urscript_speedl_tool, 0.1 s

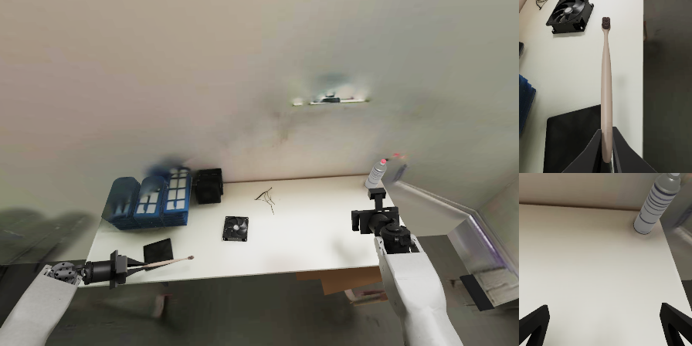R 349 734 430, 9 63 77, 99 -14 0, 89. L -373 811 284, 75 58 32, 19 27 -94, 8. Base. Camera 904, -1 77 63, 100 1 0

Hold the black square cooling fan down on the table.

speedl(in_tool([0.000, 0.000, 0.000, 0.00, 0.00, 0.00]), a=5) # right
rq_move(3) # right
speedl(in_tool([0.049, -0.011, 0.004, 0.18, -0.05, 0.66]), a=5) # left
rq_move(255) # left
set_base([0.000, 0.000, 0.00])
